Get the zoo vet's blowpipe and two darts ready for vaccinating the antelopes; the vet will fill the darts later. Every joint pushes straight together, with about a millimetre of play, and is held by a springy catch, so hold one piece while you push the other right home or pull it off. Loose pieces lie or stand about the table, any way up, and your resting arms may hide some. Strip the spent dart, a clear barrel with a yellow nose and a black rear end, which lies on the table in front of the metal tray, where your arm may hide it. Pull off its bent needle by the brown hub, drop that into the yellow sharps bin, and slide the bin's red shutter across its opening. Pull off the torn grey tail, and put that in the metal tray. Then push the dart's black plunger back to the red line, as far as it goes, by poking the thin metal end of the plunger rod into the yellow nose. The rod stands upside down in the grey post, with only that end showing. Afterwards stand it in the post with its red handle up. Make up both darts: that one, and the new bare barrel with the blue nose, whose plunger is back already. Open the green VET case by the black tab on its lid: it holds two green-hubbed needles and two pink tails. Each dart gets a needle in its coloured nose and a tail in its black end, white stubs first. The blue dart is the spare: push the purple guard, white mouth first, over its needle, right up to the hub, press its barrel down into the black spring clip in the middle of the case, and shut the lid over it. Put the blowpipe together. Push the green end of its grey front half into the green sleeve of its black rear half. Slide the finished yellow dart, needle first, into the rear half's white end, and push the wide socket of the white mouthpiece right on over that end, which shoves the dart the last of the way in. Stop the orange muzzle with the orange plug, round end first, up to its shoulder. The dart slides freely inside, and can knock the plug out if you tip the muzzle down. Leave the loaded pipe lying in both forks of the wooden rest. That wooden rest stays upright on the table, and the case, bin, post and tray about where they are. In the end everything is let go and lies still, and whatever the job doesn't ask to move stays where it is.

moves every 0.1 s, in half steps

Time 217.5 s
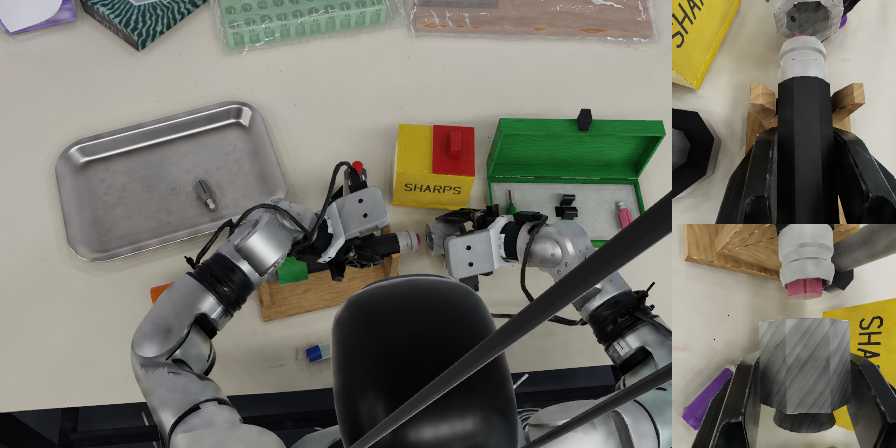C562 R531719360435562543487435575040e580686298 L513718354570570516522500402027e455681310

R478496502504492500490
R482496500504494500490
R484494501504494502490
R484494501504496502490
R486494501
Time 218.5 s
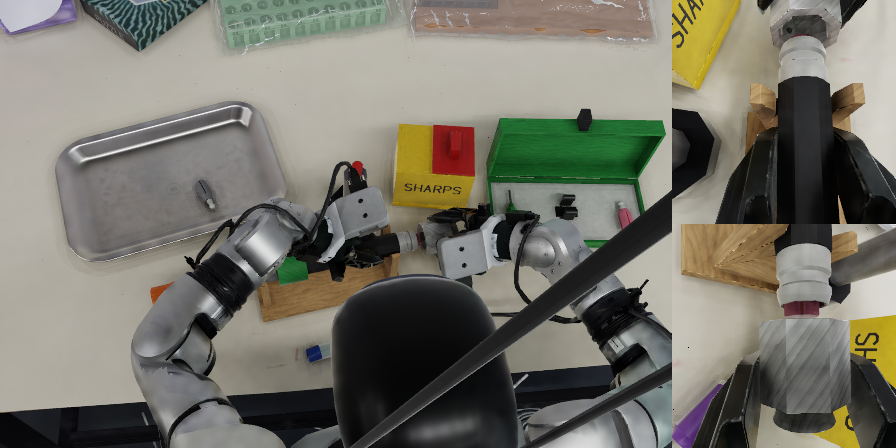C562 R529718360433561543485433573040e579687299 L513718354570570516522500402027e455681310

hold
R498500500
R496500500
R494502501500500498490
R494502501
R492502499
R490502497
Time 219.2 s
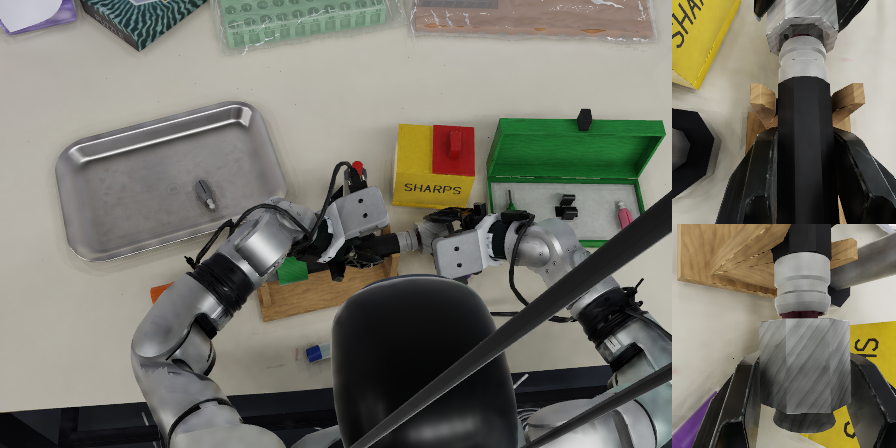C562 R527718360434562543485433573040e579687300 L513718354570570516522500402027e455681310

R488500497
R488500497
R488500497
R486502497
R486500497
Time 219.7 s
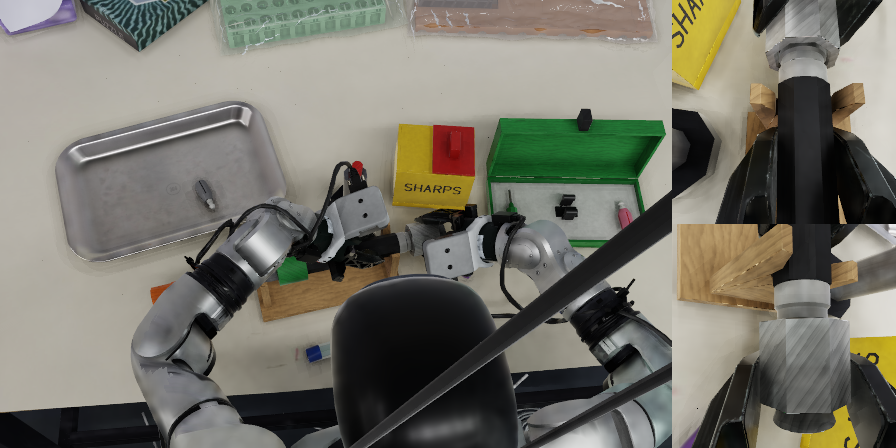C562 R524718360434562543485433573040e578688300 L513718354570570516522500402027e455681310

R484500495
R484500495
R484502495
R480500494
R477500492
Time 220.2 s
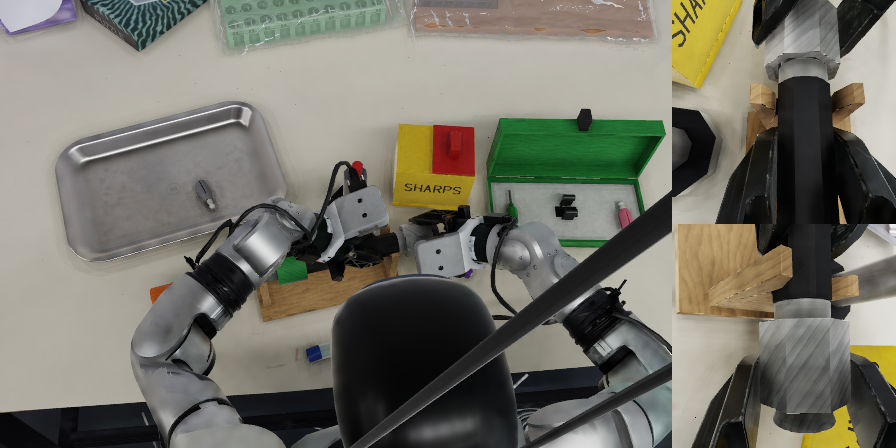C562 R522718359435562544486433573040e577689300 L512718354570570516522500402027e455681310

R479500492
R479500490
R475500488 L504500496
R477500488 L504500496
R477500488 L504500496
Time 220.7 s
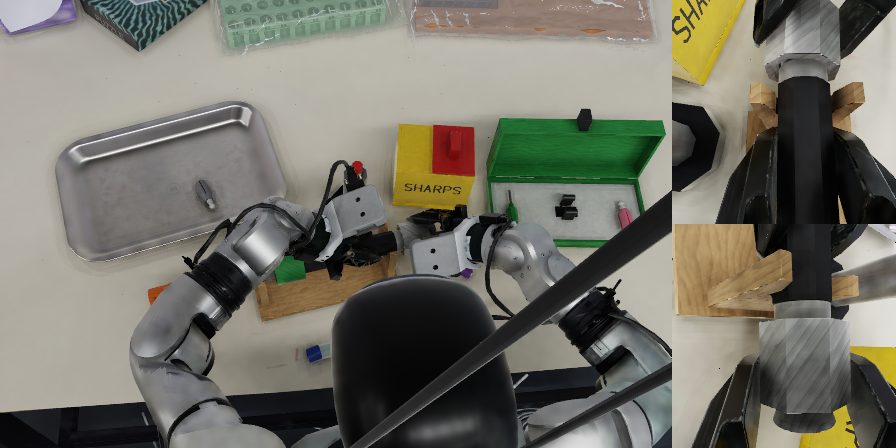C562 R522718360437563545486433573040e576689301 L512718355569570517523501403027e455681310

R485500489500494502490 L504500496
R491500491500494502490 L504500496
R491500491500494504490 L504500496
R489500489498492504490 L504500496
R489500489498494504490 L504500496
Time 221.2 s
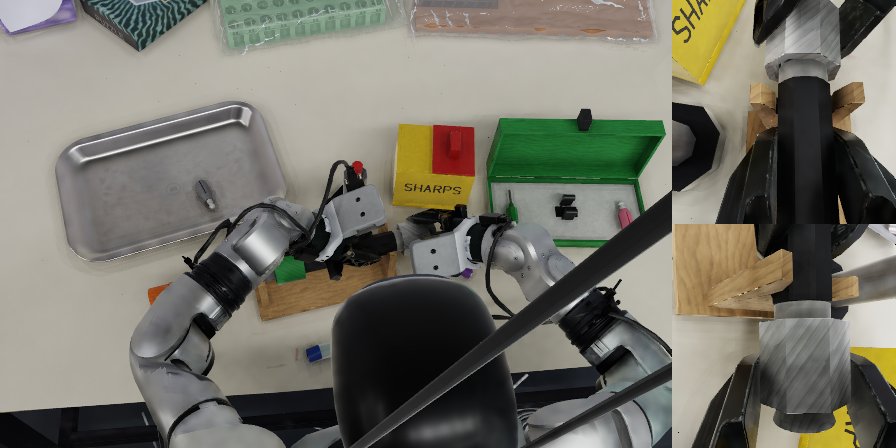C562 R522718360437563545485433573040e576689301 L512718355569570517523501403027e455681310

R491502489498494504490 L504500496
R491500491
R491500493
R498502498
hold
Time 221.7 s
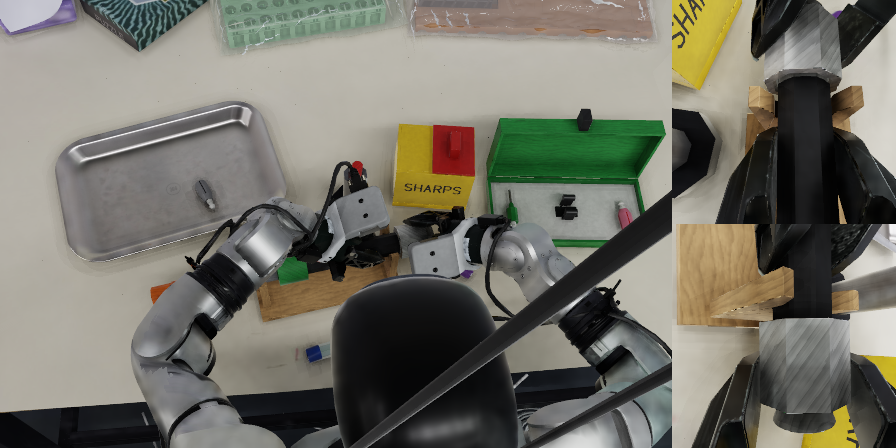C562 R521718359435562543485433573040e576689301 L513718354570570516522501402027e455681310

hold
hold
R498500498500500500517 L498500500500500500514
R498500498500500500517 L498500500500500500514
R498500498500500500515 L498500502500500500512
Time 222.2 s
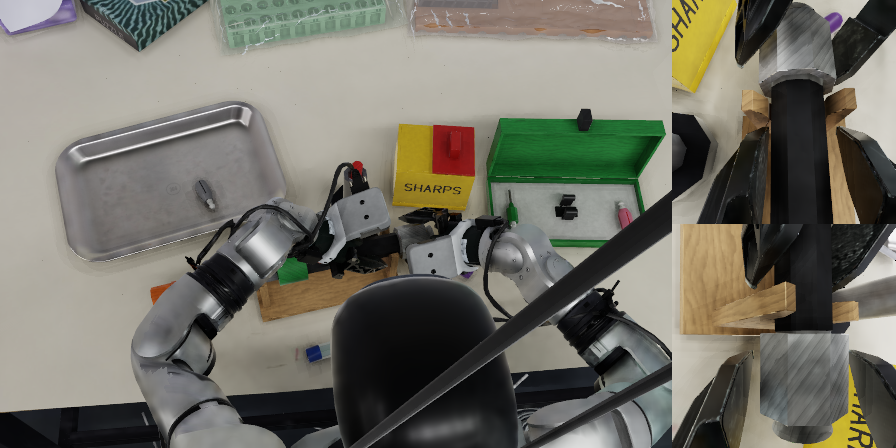C562 R519718358434561543485433573053e576689301 L513718354570570515520500402038e455681310

R506502503 L495500506
R508502503 L495500506
R506502503 L496500504
R504500502 L496500504
R520496506 L488490501
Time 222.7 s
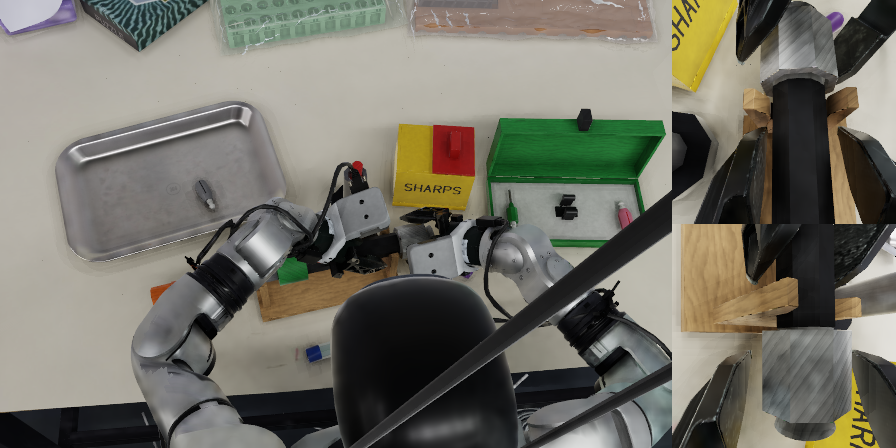C562 R520718358434562543485433573055e577689300 L513718354570570515521500402039e455680309

R536494507 L478482498
R558488507 L471466491
R572486508 L467456489
R560486507 L473460492
R508496505499502506483 L487470493
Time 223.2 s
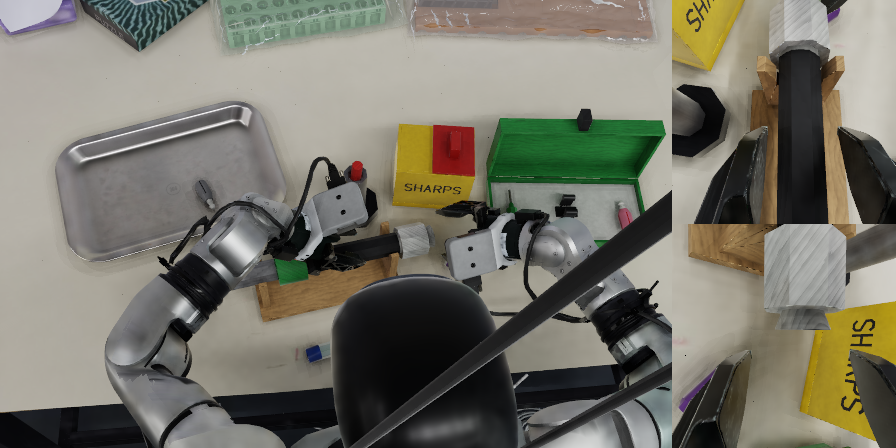C562 R532717360435563543484433573052e581686298 L506712352569570516522500402039e450677307

R462508501499506508483 L494478495500500498500
R492508505501510510490 L492480495
R541504510501512508500 L488480495500498502500
R581498515501512508500 L488480495
R559492515501510510500 L492484495
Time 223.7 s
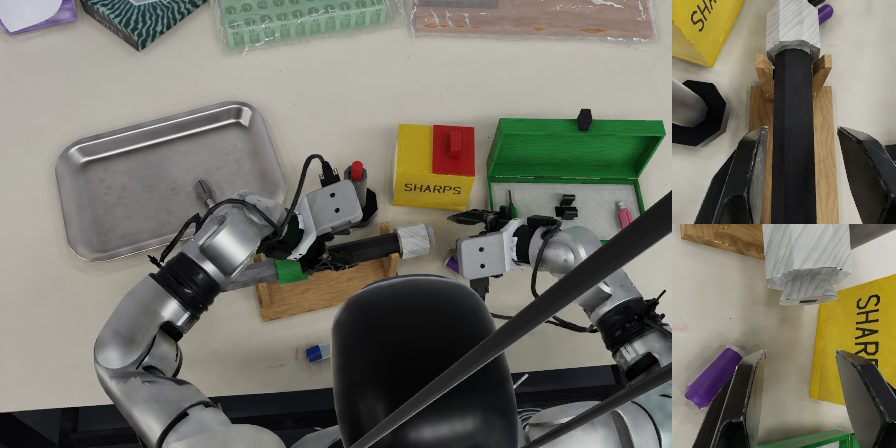C562 R536719361435559547493433574039e582686296 L504709351568571516523500403039e448675306

R557488513501510510500 L492484495
R567490512501512512500 L491484493500498500500
R585490513501514512500 L489482493
R561492509501510510500 L492484495
R564488508499512512500 L491486493500498502500
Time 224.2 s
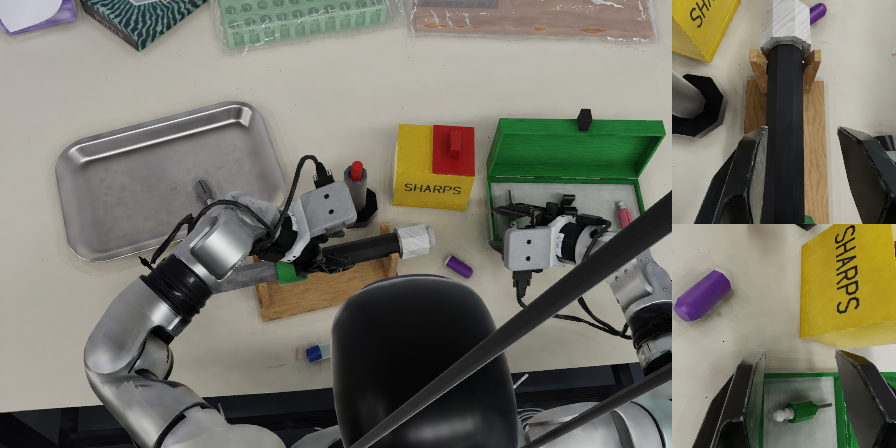C562 R549718363434554552504433574039e583685295 L502707349568572515523499403039e446674305

R572486506499514514500 L489484491
R588484508499518516500 L485482487500498504500
R564488506499514510500 L489486493
R564478504499518514500 L487488487502498504500
R570472500498524518500 L482488480
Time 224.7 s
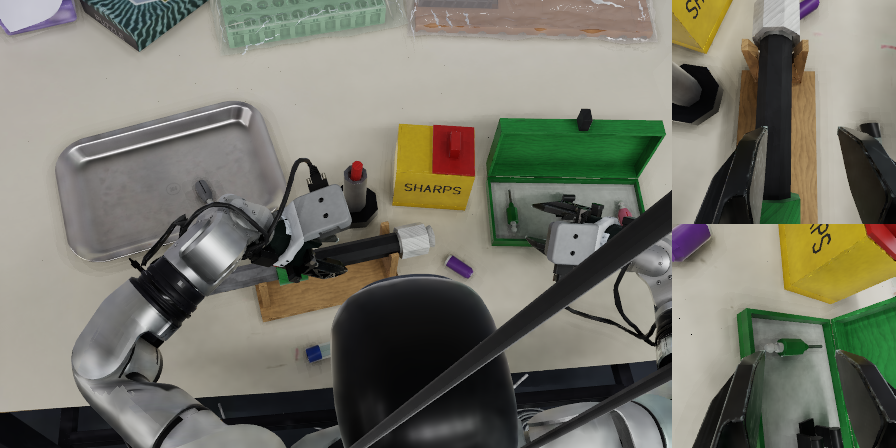C562 R563716363436550558518436575039e584683294 L499705346566574515524499403039e444672303

R568472498498524518500 L484488481500498504500
R555468495496528520495 L482492476
R543464490494532522495 L480496470497498506500
R527458488490538523494 L477498466499498506500
R511454493492540523500 L481502462499500508500
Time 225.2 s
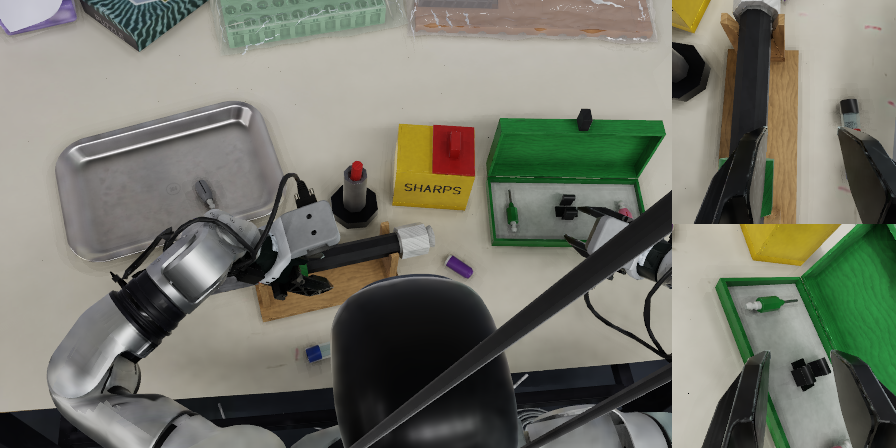C562 R574711360445546570544445571033e589680286 L495704340562577515524499403039e439670299

R496458498490540523500 L483508464499500506500
R492462501488540523500 L483508466499500506500
R492472505486540521495 L485512469500498504500
R495480508482540521495 L486512471500498504500
R499490512480540518500 L488514473498498504500
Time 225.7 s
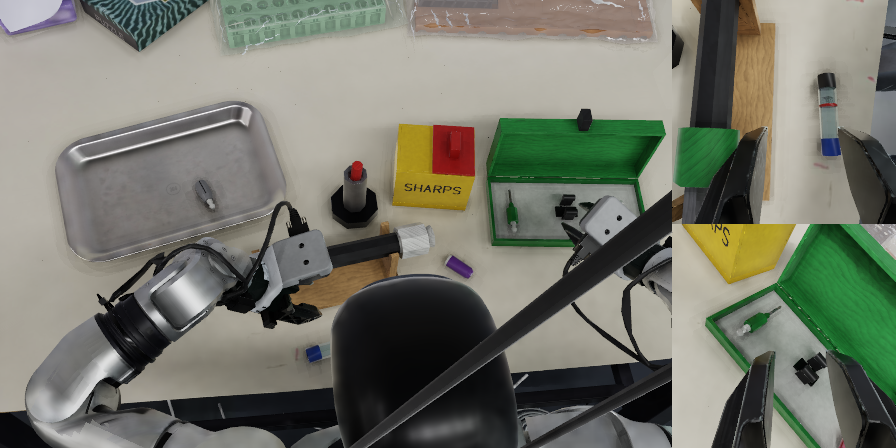C562 R572706360458546578568459561028e592675279 L492707333559579514524499403039e436669294

R503498512479540516500 L490514475500498504500
R505508514477540516500 L490518475500498504500e494510481
R507512517475540514500 L490520477500498504500e494512481
R506522519471538514500 L489518483499498506500
R505532514469538513500 L489518487501496506500
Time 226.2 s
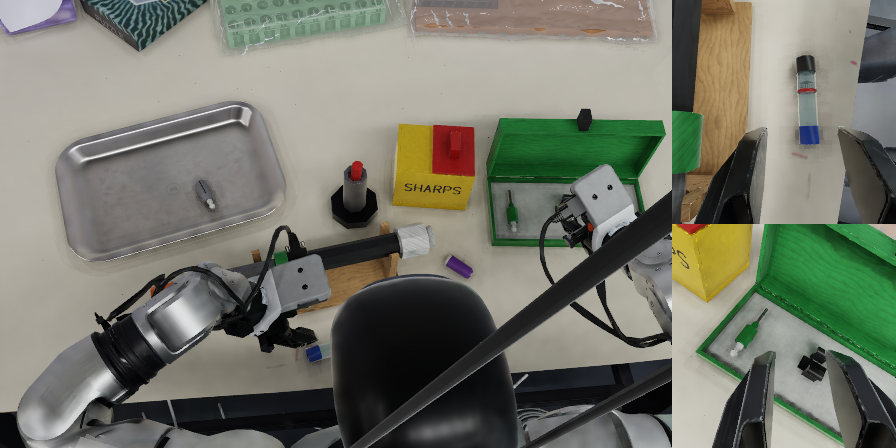C562 R571706365476555580588478542028e590675285 L491711326557581513524498403039e434671290

R501538512467538513500 L489522487501496506500
R499542510465538511500 L489526487
R491542509465538511500 L491526489
R486544505463538509500 L493528493502498504500
R480544502465536509500 L495530494501498506500
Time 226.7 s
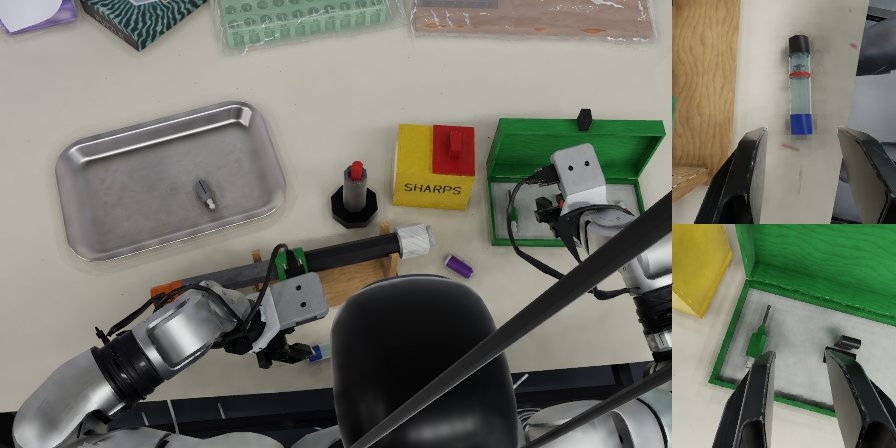C562 R567712369490570570598494520028e584681298 L489715324555582514526499403039e434672287

R478538500469530505500 L497528494501498506500
R482530498476524504500 L497526494
R486520499482520502500 L496522496
R490514501486516503500 L496518498
R488512501488512503500 L498516500
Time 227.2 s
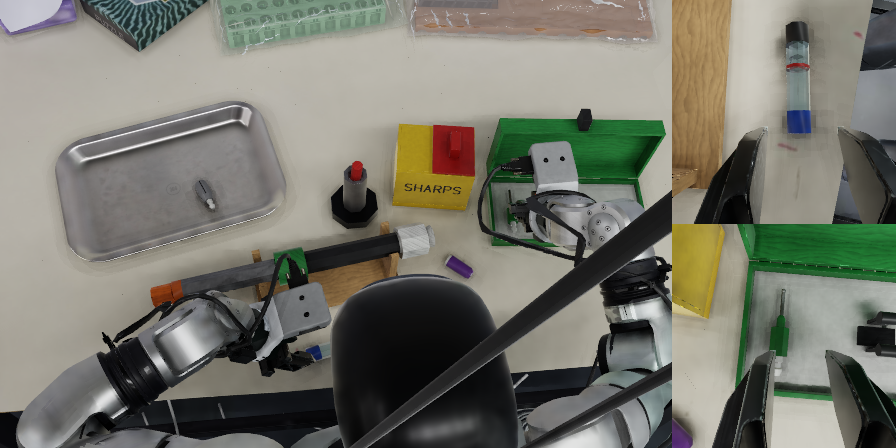C562 R562717369498580559600499505028e576685305 L489719323554583514526500403039e434673287

R488510503490512503500 L498514500
R486510503492510503500 L498516500
R484508505492510503500 L496516498500498502500
R488506503494508501500 L496514498
R490502503496504502500e497494508 L496510498
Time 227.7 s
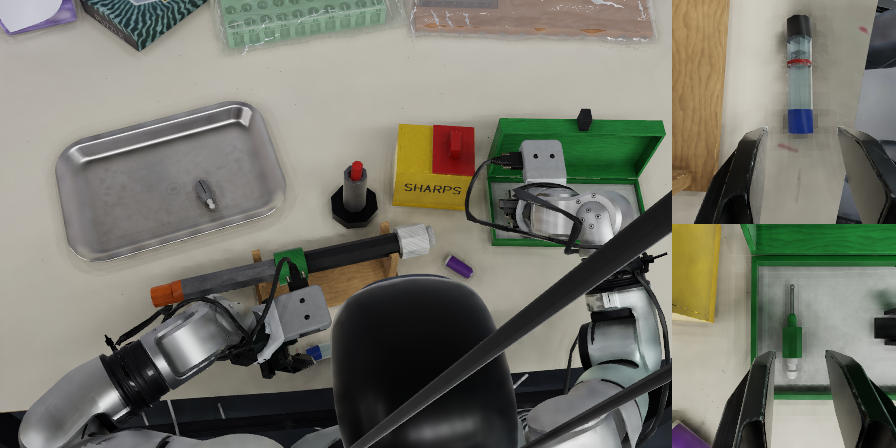C562 R560720370502584554600500497028e572686308 L489721323553583515527500404039e434674287

R494500501e504492504 L498508500
R496498504 L498506498
R494498503 L498506498
R498496502 L498504500
R498496504
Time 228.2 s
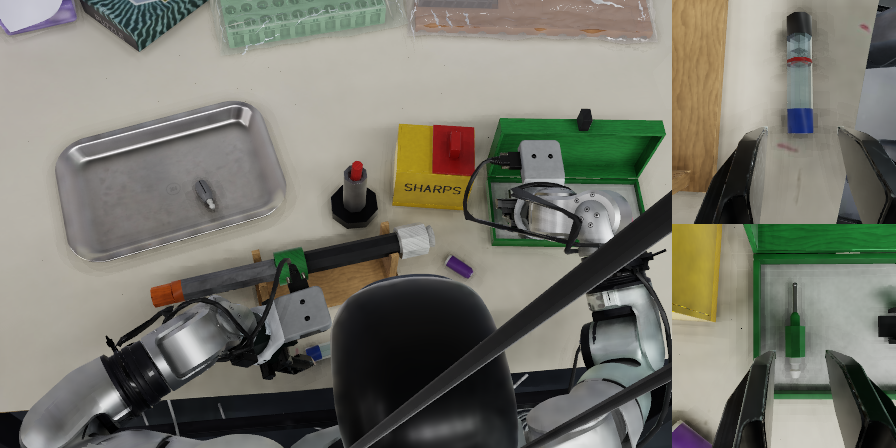C562 R560720370501584554600500497028e573685309 L489721323553583515527500404039e434675287

R498496502
hold
hold
hold
R500508504 L506508501
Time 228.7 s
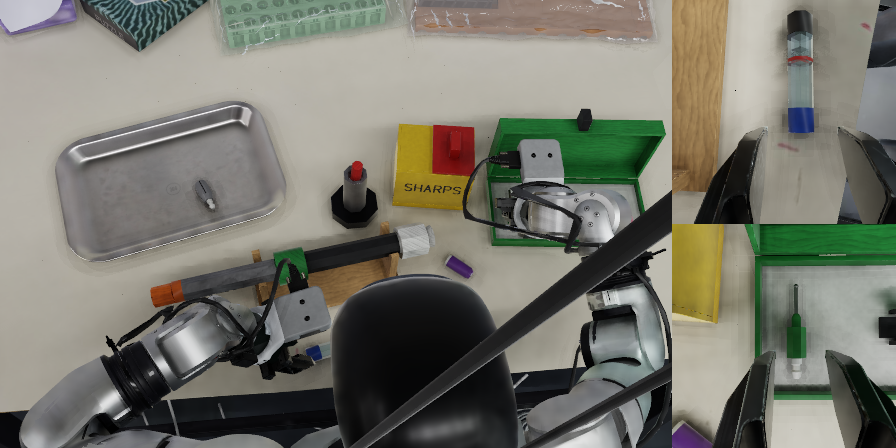C562 R559720370501584554600501497028e572685309 L489722323553583515527500404039e434675287

R499516508 L510516501
R503524512 L514524503
R505526514 L512526503
R503526514 L512524503
R501524512 L508522503
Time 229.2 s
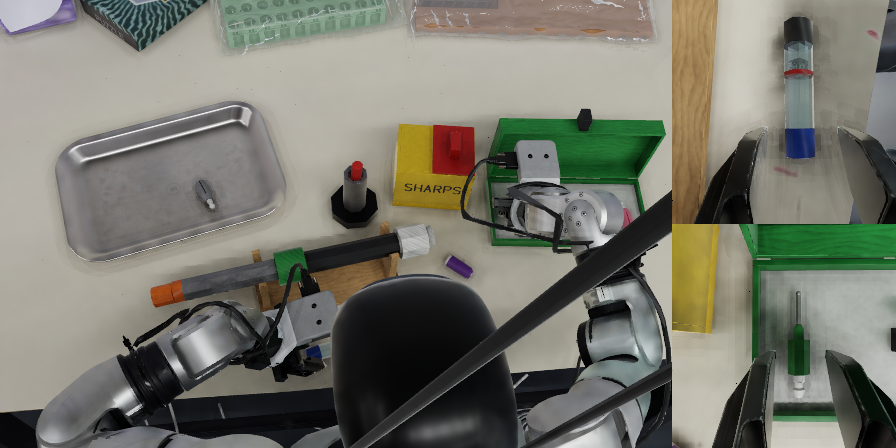C562 R559724372501584554600501497028e572684310 L493726323554583515527500404039e436679289

R501522510 L506520503
R501520510 L506518503
R501516508 L506514503
R501514508 L506512503
R500508504 L504506502
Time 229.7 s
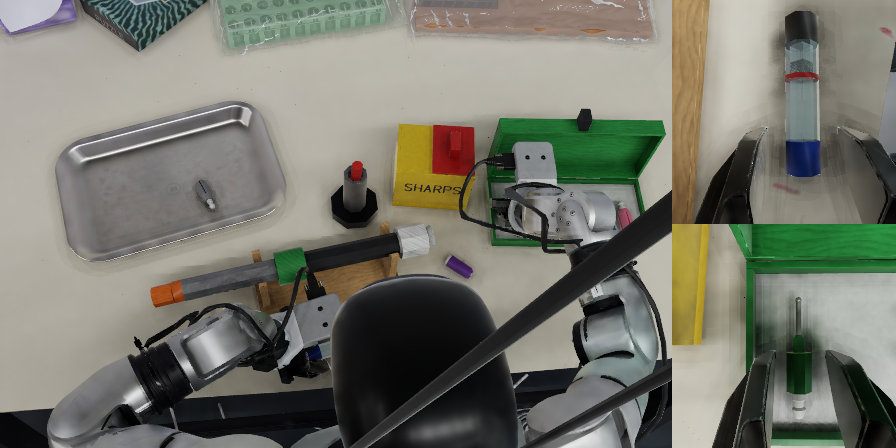C562 R560727374501584554600501497028e571684311 L494730324553584515527500404039e438681290

R500506502
R498504502500500498472 L500500500500500500461
R498504500500500498472 L500500500500500500461
R498502500500500498485 L500500500500500500475
R500502500500500498488 L500500500500500500483
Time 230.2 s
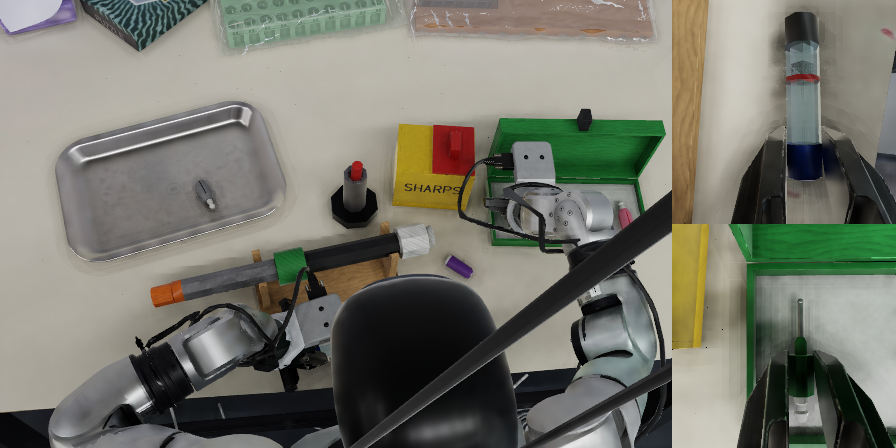C562 R559727374501584554600500497013e570684311 L494730324553583515527500404018e438682290

R500502500500500500488 L500500500500500500483
R500502500500500500488 L500500500500500500483
R500494498 L500492500
R500486498 L500484500
R498472498 L500470498
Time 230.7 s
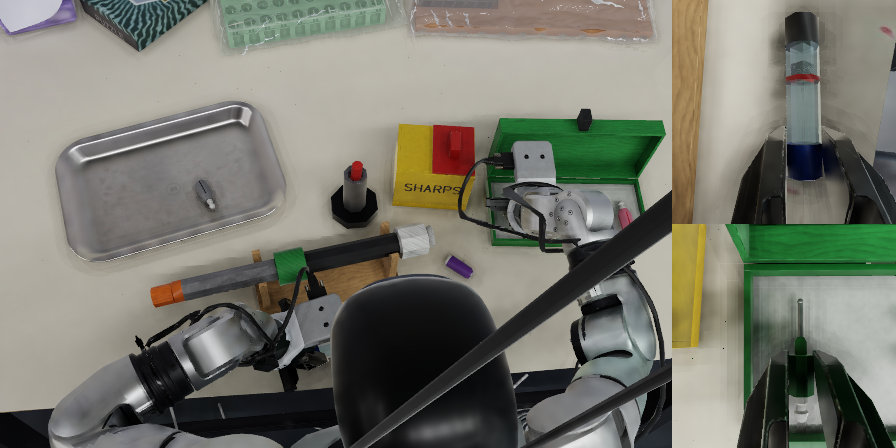C562 R560726374503584554600499496013e570684311 L494729324552584514527500404018e438681290

R496462500 L502458500
R498446502 L500446500
R500436500 L500438500
R500454500 L500454498
R498476498 L502476498
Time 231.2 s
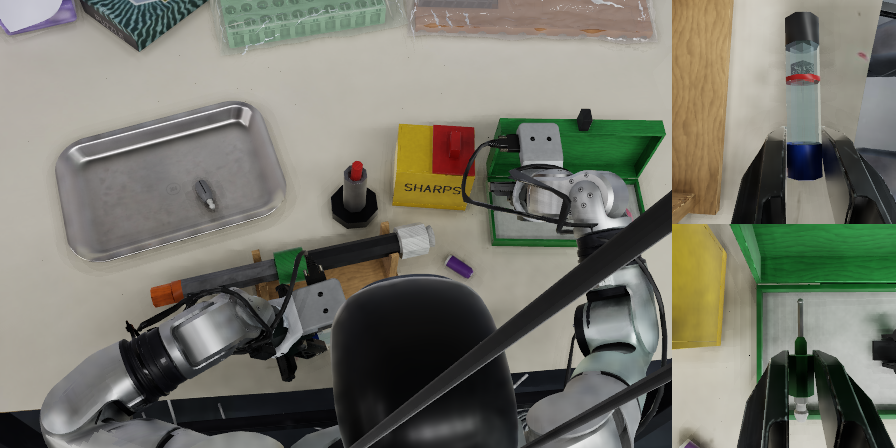C562 R559717374502584554600499496013e571681313 L494720324553584515527500404018e437677292

R500492500 L502492498
R500492502 L502494502
R500494500 L502494502
R500494500 L502494502
R498496500 L502496500
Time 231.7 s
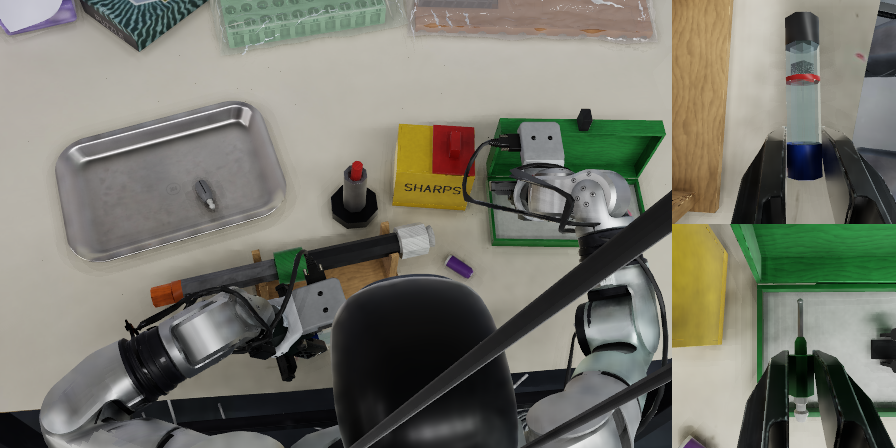C562 R560716374502584554600500497013e571681313 L494719324553584515527500404018e437677292

R500498502
hold
hold
hold
hold
R500496496502494504490 L502498502508502499490
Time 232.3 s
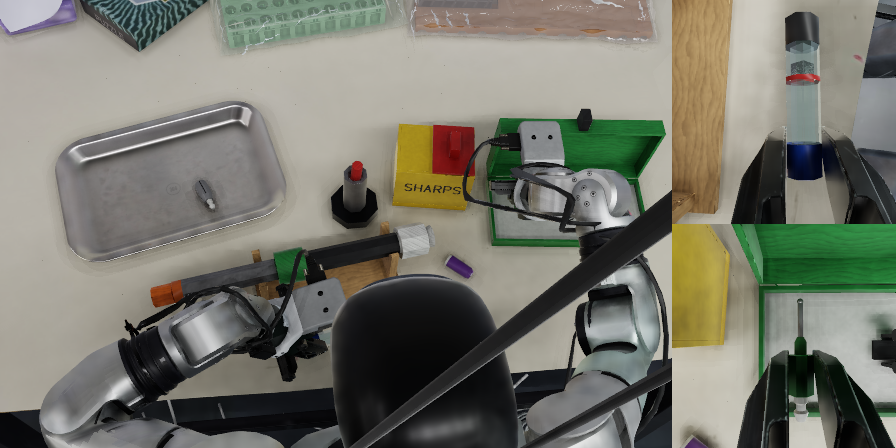C562 R559716374501584554600501497013e571681312 L494719324553583515527500404018e437677291

R501490492503488510490 L504496504516506497490
R497484484504478518490 L507494509529510494490
R492484479506472523490 L509494513537514493490
R486482477506468525490 L515494507541516491490
R480482476506466525490 L518492506545516492490
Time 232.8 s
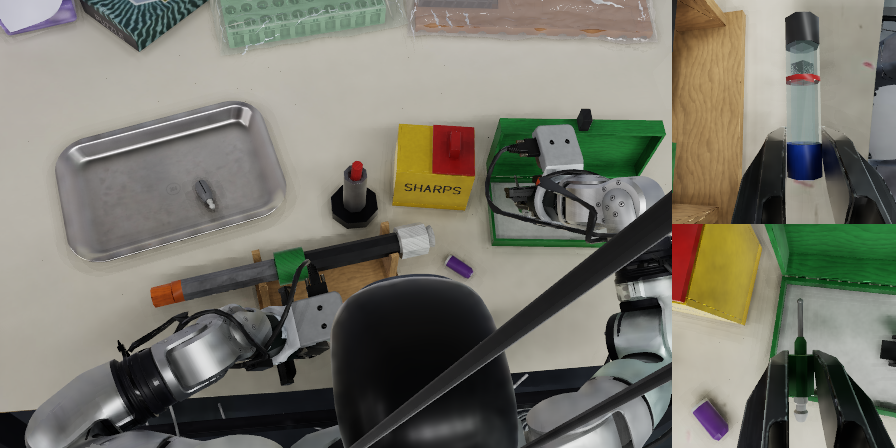C562 R559713371482581556598513512013e577679308 L495718325558578526521516404018e435677287

R474484474504468524490 L520490502545516492490
R468486471502468524490 L522488500547514492490
R460488470498470522490 L526490496547514492490
R458486470496470520490 L525490492547514494490
R454490470494472520490 L527490488545514496490
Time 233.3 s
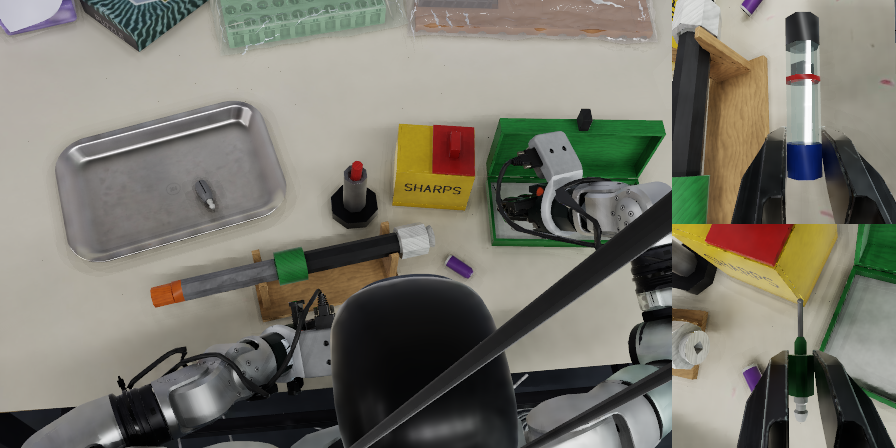C562 R551709364453575547588531537013e582675305 L500716325565561545513549414018e433678280

R452488472492474517490 L527492486545514496490
R446486475490476517490 L531494487545514496490
R444484475488476517490 L533494485545514496490
R440486477486478519490e488486519 L533494489543514496490
R440486479484478519490e486486521 L533496487543514496490
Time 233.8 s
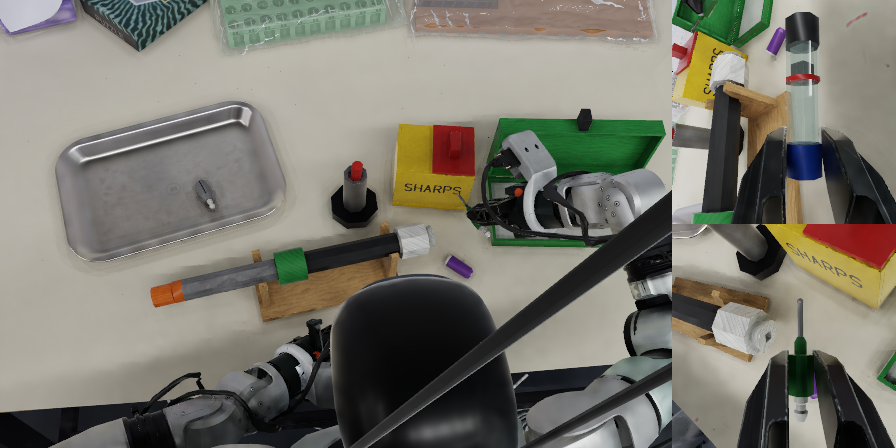C562 R539705360437571533575543550013e580673308 L505713325571543557508575434018e434682277

R437484481484480521490 L533496489543516496490
R437484483482482519490 L531498489540516497490
R436484478482480519490 L531496491540518497490
R438482479480480518490 L531496493540518497490
R442484479482482519490 L531492495540520497490
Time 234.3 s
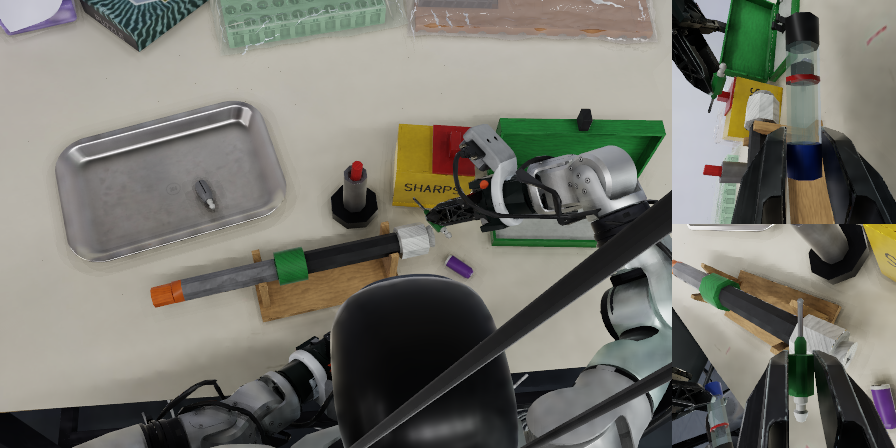C562 R526701357426565517562557555013e575671314 L511712325577525559504590457018e437687278

R444486479482484519490 L531494495540520497490
R446490475482482519490 L529492492540520497490
R446492471482482519490e479492516 L529492490540520497490
R449498461482480519490e485498509 L527490490538522497490
R446500451482480523490 L525488490538522497490
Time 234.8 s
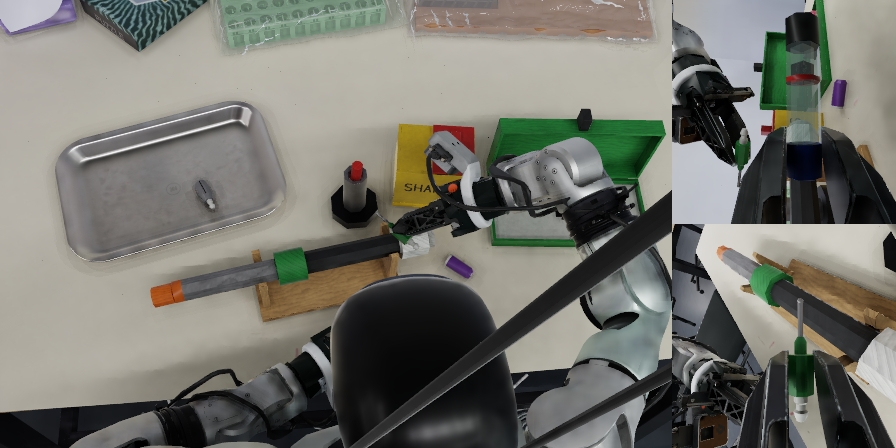C562 R514699350417555497545571555013e570671318 L516709327585504552501600490018e440690282

R449504443482480523490 L521488486536520499490e511512507
R455508440484480521490 L519488484534518501490e510512505
R466506449488484517490 L515486487528514500490
R474504458491486515490 L511488489522510500490
R477502462491488513490 L511488489516510497490
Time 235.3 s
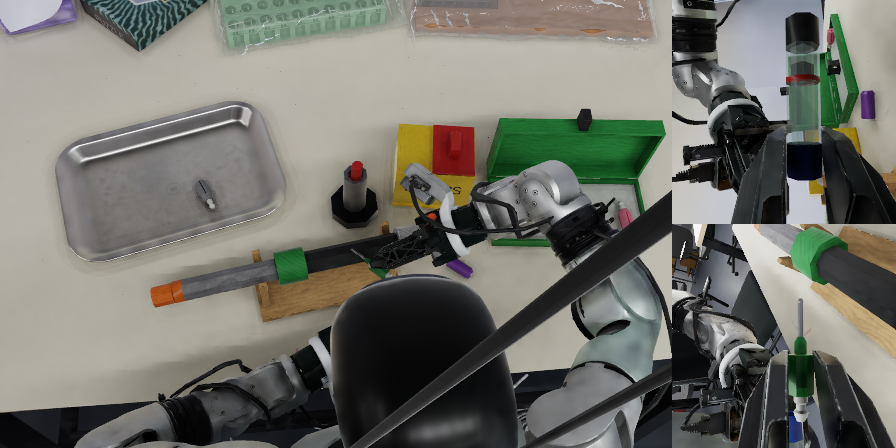C562 R507702340413546482531579552013e569675317 L519707326590496544499599512018e441691284

R481502466493490511490 L509490489514508497490
R484502473493494511490 L509492489510508497490
R486500477495494510490 L509494489508506499490
R488500481495496510490e504502496 L509494489506506499490
R488498481495494510490e504500496 L509494489506506499490
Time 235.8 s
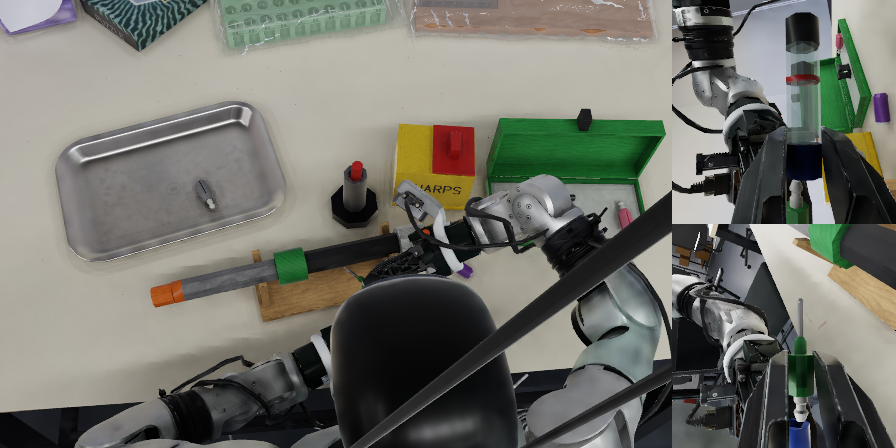C562 R505703335412542477526582551013e569678315 L519706325591493540499598519018e441691285

R490500479493496509490 L507494489506506497490
R487498483495496508490 L507494489506506497490
R491496487495496508490 L507496489504504498490
R493496493497498506490 L507498489
R494496495 L507498491
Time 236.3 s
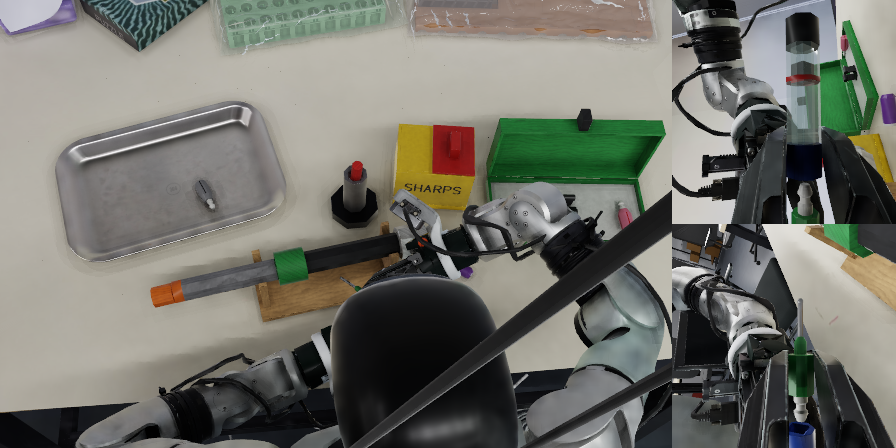C562 R504704333412539474522584550013e570678315 L520705325592491538500597522018e442691285

R496496498 L507498491
R496498498 L507498491
R496498498 L505498492
R498496500 L503502494
R498496502
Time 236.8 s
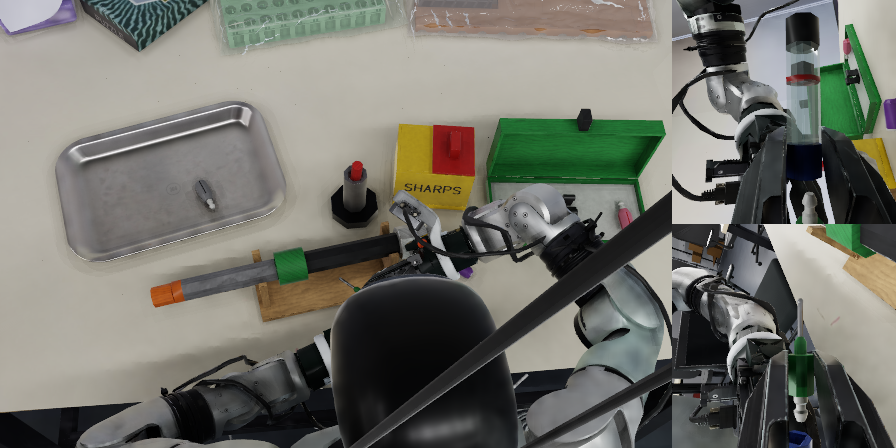C562 R504704333411538474521584550013e570678315 L520705324592491537501597523018e442691285

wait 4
R502498496
R507500493
R509500489
R511500489
R511500491500502498490
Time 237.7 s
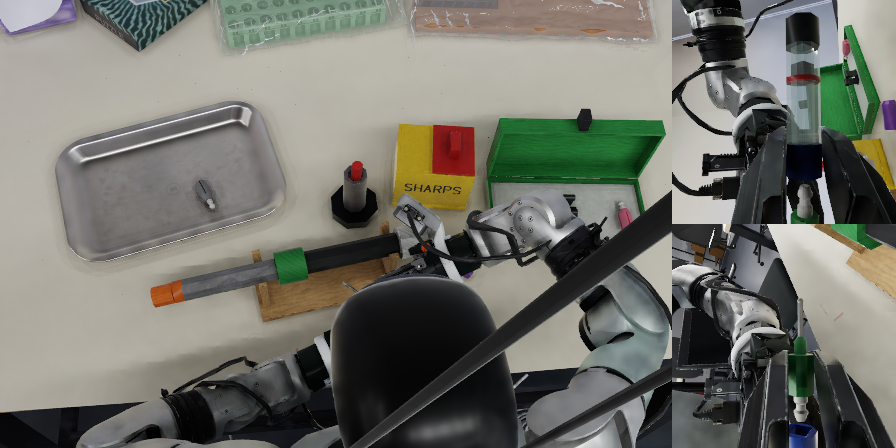C562 R505703331411537474520584550013e571679314 L520705324592491537501597522018e442691285

R513500493
R513500493
R513502491
R515502491
R515502489
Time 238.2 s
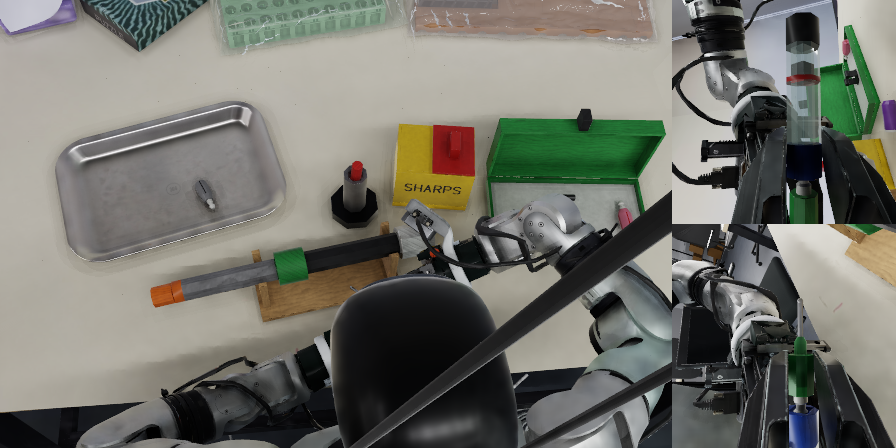C562 R508704329411538475522584550013e574679312 L520705323592491537501597522018e442691285

R511500493
R511500493
R513502491
R513504491
R511502493
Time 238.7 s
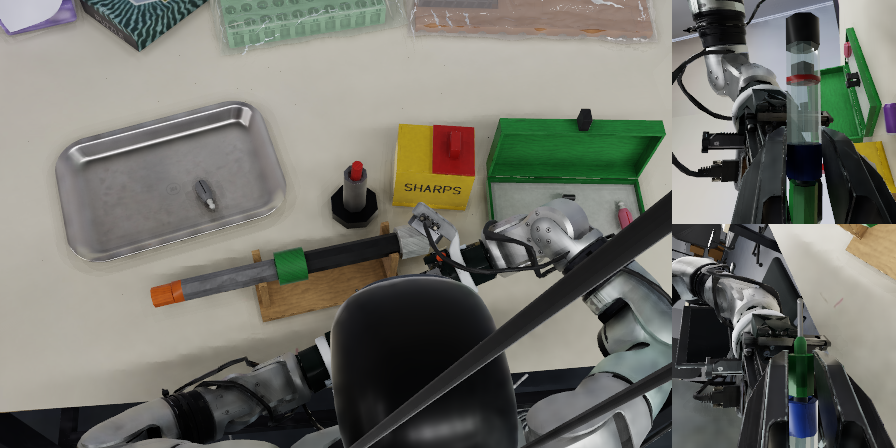C562 R509704329411537475521584550013e575679310 L521705323593490536502597522018e442692285

R508502495 L498500504
R506502497
R506502499
R502502500
R498502504
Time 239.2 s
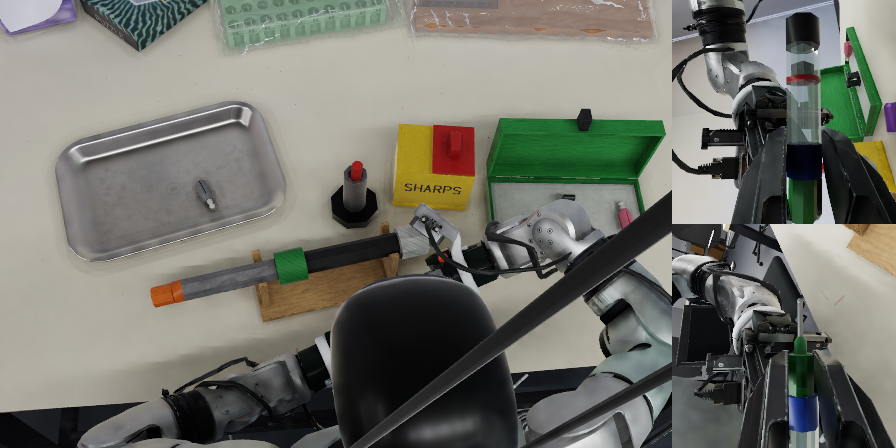C562 R509704328411537475521584550013e576679310 L521705323593490537502597522018e442692285

R498502504
hold
hold
hold
R500500502500500500514
